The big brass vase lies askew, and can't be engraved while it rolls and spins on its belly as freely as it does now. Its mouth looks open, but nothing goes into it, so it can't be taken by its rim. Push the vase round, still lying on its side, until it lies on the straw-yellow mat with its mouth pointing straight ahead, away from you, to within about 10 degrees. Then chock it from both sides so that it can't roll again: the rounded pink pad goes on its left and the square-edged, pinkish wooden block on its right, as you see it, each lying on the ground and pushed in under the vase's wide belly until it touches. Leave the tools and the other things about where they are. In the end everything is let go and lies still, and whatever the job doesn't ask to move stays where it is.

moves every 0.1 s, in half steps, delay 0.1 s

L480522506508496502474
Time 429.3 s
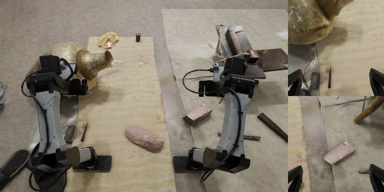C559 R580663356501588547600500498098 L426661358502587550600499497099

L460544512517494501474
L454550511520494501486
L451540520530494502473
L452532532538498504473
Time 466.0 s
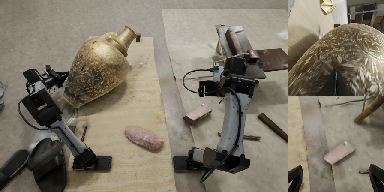C559 R580663356501588547600500498098 L391698410563523575524403510000

L489456464502492532500
L482472473502492525500
L475486483500490519500
L469498489499490513500
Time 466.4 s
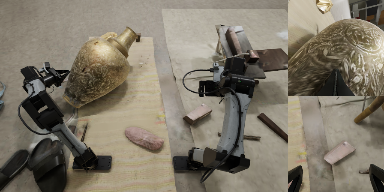C559 R580663356501588547600500498098 L394691407561528574534406507000

L464504493499488510500
L464504493498488508500
L464504493498488508500
L465504494497490507500
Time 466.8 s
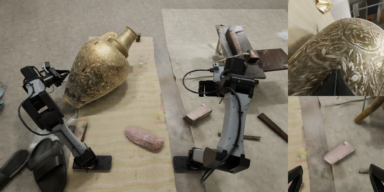C559 R580663356501588547600500498098 L394691407560528574536407506000

L468504495497490507500
L473502496499492506500
L477498498501494504500
L482494502503496505500
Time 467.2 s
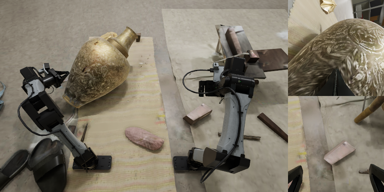C559 R580663356501588547600500498098 L393692406558531575536407511000

L488492503505498504500
L493490504505500504500
L496490505505500504500
L496490505505500504500
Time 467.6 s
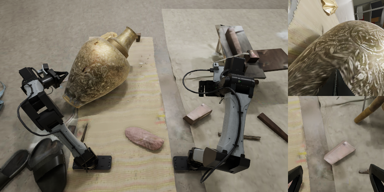C559 R580663356501588547600500498098 L391693405557532576537408512000

L496490505
L498492504
L498492501
L498494501
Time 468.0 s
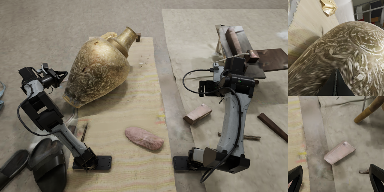C559 R580663356501588547600500498098 L391692406557532576538408510000

L498494501
L498494501
L500496500
hold
hold
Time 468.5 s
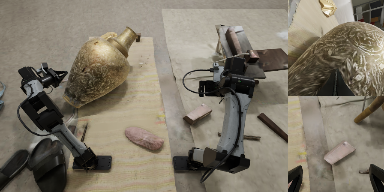C559 R580663356501588547600500498098 L391692406556532576538408510000

hold
L490528499492504498500
L479556497486508497500
L479564497483510497500
L483606492473512492500
L492630484465514487500
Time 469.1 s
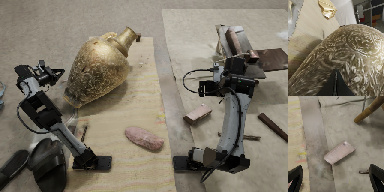C559 R580663356501588547600500498098 L386691407557534575543410508000

L497614485468512488500
L506614480465514487500
L513614477461516488500
L523620477459520489500
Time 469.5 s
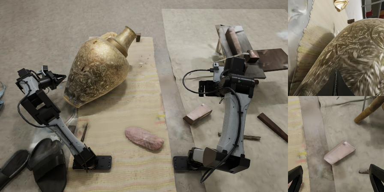C559 R580663356501588547600500498098 L383704407561541568542411515000

L535630470453520488500
L553604460458516484500
L561570458470512487500
L563534454479508490500
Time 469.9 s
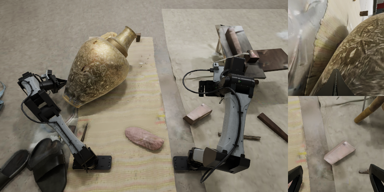C559 R580663356501588547600500498098 L384716405565549558543413524000

L558510450486506493500
L552482449493506497500
L561474443492506496500
L567472442493506493500
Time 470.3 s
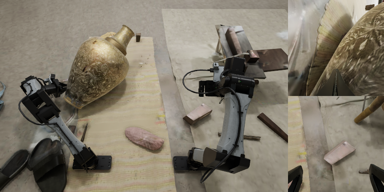C559 R580663356501588547600500498098 L387718398565552556546415527000

L570472442493506490500
L573470444495506489500
L572472445496506486500
L570474447497506488500
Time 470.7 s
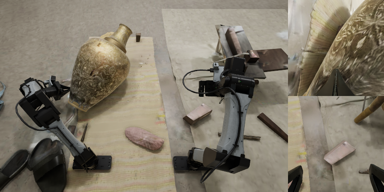C559 R580663356501588547600500498098 L393713390563554555549417526000

L568478448497506488500
L570480447495506489500
L572482445494504487500
L570484447495504489500
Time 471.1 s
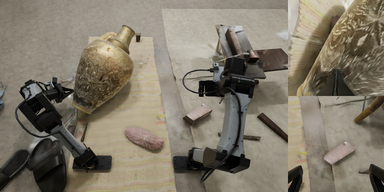C559 R580663356501588547600500498098 L399708384562554556551417524000

L572486445494504487500
L572490450491504487500
L567494456491506487500
L561498465491504487500
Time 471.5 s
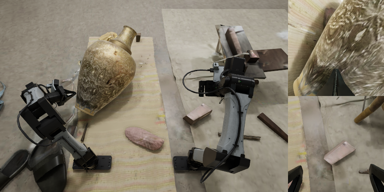C559 R580663356501588547600500498098 L405704377561555557553418522000

L549504472491504487500
L552508473489504483500
L552510473488504482500
L553510472486504483500
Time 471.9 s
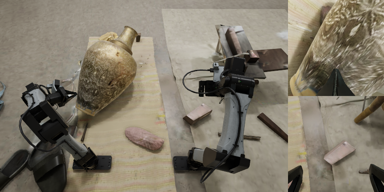C559 R580663356501588547600500498098 L407702375560555559555419519000

L557510470485504481500
L557510470484504479500
L558512471484506479500
L556514473484506479500
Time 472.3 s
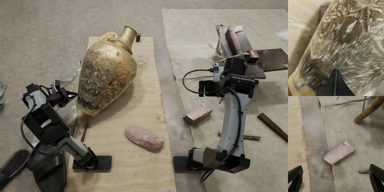C559 R580663356501588547600500498098 L409700373559555560556420518000

L553516475484506479500
L551516479484506479500
L547518481483506478500
L547518481483506478500
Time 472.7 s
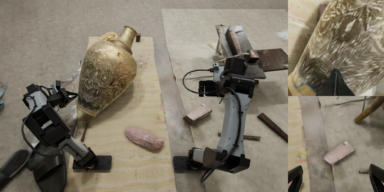C559 R580663356501588547600500498098 L410700372559555560557420518000

L547518481483506478500
L546518482484504479500
L543518481484504479500
L538518485485504484500
L534520487486506486500
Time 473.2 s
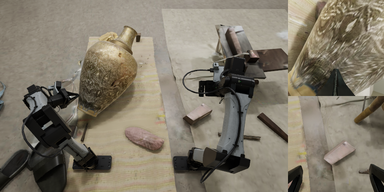C559 R580663356501588547600500498098 L411699371560553559554418519000

L531520489487506487500
L529520490487506487500
L528522491488506489500
L526522492488506489500
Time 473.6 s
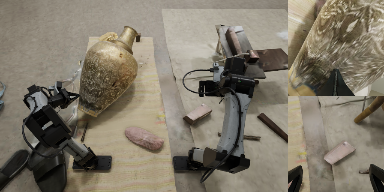C559 R580663356501588547600500498098 L412699371561553559553417520000

L526522492489506491500
L524522493487504492500
L523522495487504492500
L523524495488504493500
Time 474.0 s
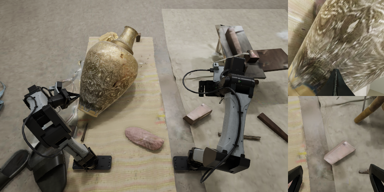C559 R580663356501588547600500498098 L413699370562553558552417520000

L520524494490506492500
L520524494490506492500
L520524494490506492500
L518524495489504495500
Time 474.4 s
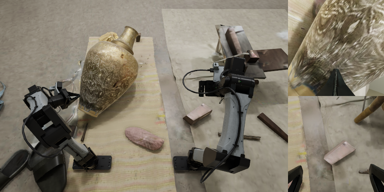C559 R580663356501588547600500498098 L413699370562552558551416520000

L517524496489504495500
L515524497491504497500
L512526497491504497500
L511526498492504498500
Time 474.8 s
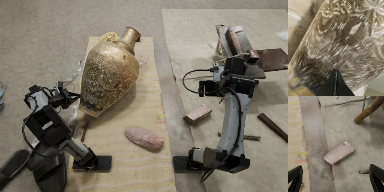C559 R580663356501588547600500498098 L415699370564552557550416520000

L508526497492502498500
L508524497492502498500
L508524497492502498500
L508524497492502498500
L508526497492502498500
L508526497492504498500
L508524497492504498500
L508524497492504498500
L508524497492504498500
L508524497492504498500
L485524510487504499500
L464522521482504498500
L450540526479504497500
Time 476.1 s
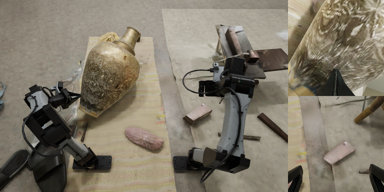C559 R580663356501588547600500498098 L414699371565552556549416522000

L445552522481502500500
L454558506485500503500
L461556499491500504500
L466550496493500504500
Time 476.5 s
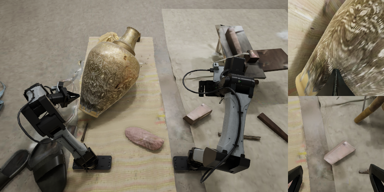C559 R580663356501588547600500498098 L409708375568556549547417530000

L472536497
L472532497
L474530498
L474532498499496503500
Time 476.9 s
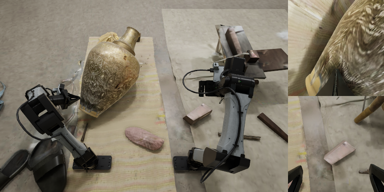C559 R580663356501588547600500498098 L408713374568557546548418531000

L473532499
L473528499498496504500
L473526499
L473524499
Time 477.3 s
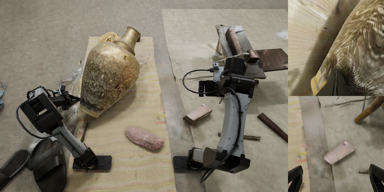C559 R580663356501588547600500498098 L408717374568558545548418533000

L473524499
L474518498
L474514498
L476508499
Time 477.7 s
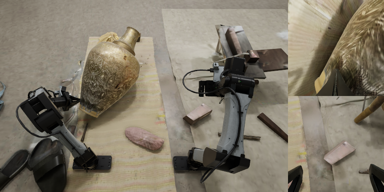C559 R580663356501588547600500498098 L408720374568558544548419533000

L476506499
L476506499
L477506498
L477506498
L481502500
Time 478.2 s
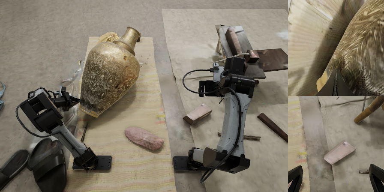C559 R580663356501588547600500498098 L407721374568558545548419533000

L488500503
L495498503
L496496505
L498496504
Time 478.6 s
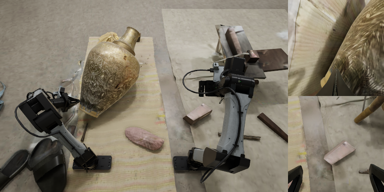C559 R580663356501588547600500498098 L405721374567559546548419534000

L498496504
hold
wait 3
R499524498503514498500 L514500496
R498548497505528497500 L527500490
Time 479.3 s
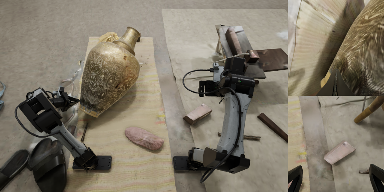C559 R580663356501588547600500497098 L405721374566559546549419533000

R497566495508540494500 L536500479
R501560502514548493500 L540492469
R509554511521552491500 L536482471
R513554513522556490500 L533480471
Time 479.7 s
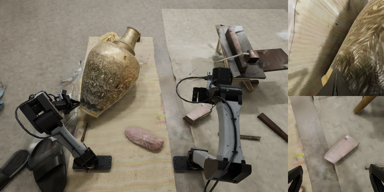C559 R577676353509589545599498484098 L408723371567559546548419535000

R514554514522558490500 L540482466
R516554513523558492500 L549484458
R515554512525560491500 L555484456496502491500
R515554509525560491500 L558482457496502491500
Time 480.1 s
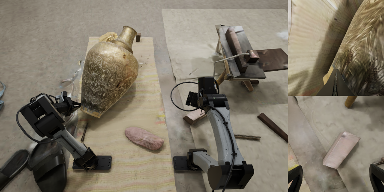C559 R576688352523586545592495462098 L410723367564561547552421532000

R513552508525560491500 L557482460496500491500
R517552508525560491500 L558482464499500491500
R516550506524558489500 L556482468498500489500
R516546506519552490500 L551482476499502491500
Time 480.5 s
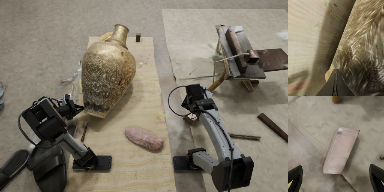C559 R575699352536583543581495441098 L415723362563562547552421534000

R515536505519546490500 L547482481499502491500
R515518505516534492500 L543484486501502490500
R516516502513528491500 L542484487501502490500
R514514500511524491500 L541484490501502490500
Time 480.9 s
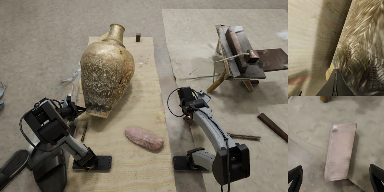C559 R575706352546580540568498427098 L417723360563562547552422534000

R512520497508522490500 L543484489500502488500
R511520495506518491500 L543484489500504488500
R511518495506518491500 L543484489500504488500
R511516495506516491500 L544484487500504488500
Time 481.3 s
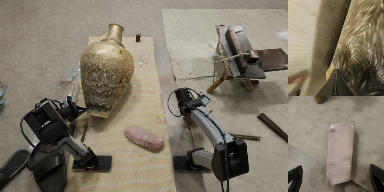C559 R575709352549578538562499421098 L418723359563562547552422534000

R511518495505516489500 L544484487501504490500
R511512495503514491500 L543484489500504488500
R511506495502510489500 L539484491501504490500
R511500495502506489500 L536484493502502489500
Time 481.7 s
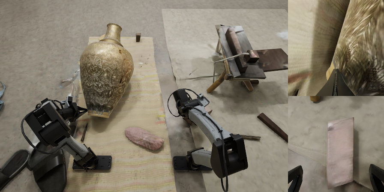C559 R575711352552578536557501418098 L419723359563562546552422534000

R513498494501504490500 L535484491502502489500
R513500494501504490500 L535484491501502487500
R513500494499504491500 L532484493500502488500
R511500495499502491500 L523484499501502490500
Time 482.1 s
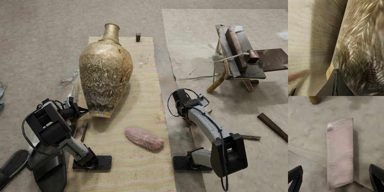C559 R575711352553576537556501417098 L421722358564562546552422534000

R507500496498502494500 L513486501502500492500
R504502495 L504490502504498495500
R502502496 L498492504
R502502496 L496492505
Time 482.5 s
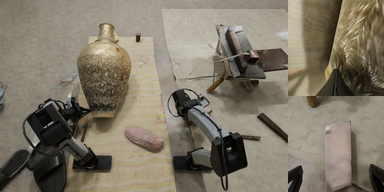C559 R576711352556575536555500416098 L424721357566560544549420535000

R501502497 L496492505
L494494506
L494494506
L496494505
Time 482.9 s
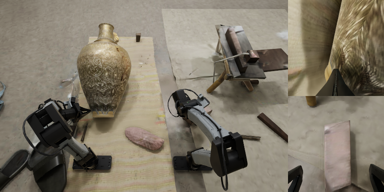C559 R577711352556575536555499416098 L424721357566560544549420535000

L496494505
L496496505
L495498503
L497500502
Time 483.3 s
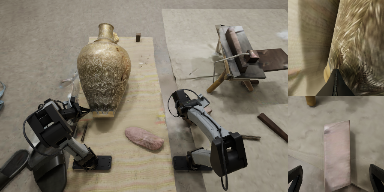C559 R577711352556575535555499416098 L424720357567559546548419534000

L497502502
L497502502
hold
hold
hold
L497502502
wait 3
L487468494503510515500
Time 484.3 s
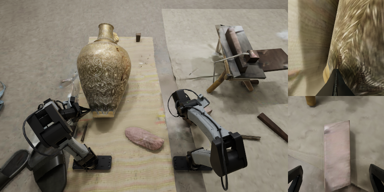C559 R577711352556575535555498416098 L424720358567558546548419534000

L473432489506520527500
L473408482508528538500
L481408464504532546500
L504442447499536542514
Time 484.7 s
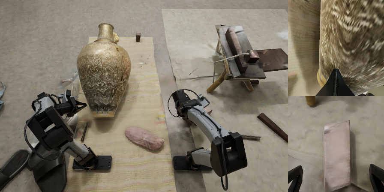C559 R577711352556575535555498416098 L421707361564560548559422521000

L517472443495540537507
L526492445498542533506
L529498450501546535500
L534496454505546537506
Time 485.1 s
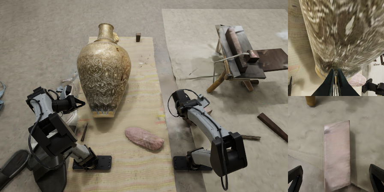C559 R577711352556575535555498416098 L424698357562566542572430504007

L536494457509546539505
L536494460511546538507
L535498458510546537505
L533504459508544538507
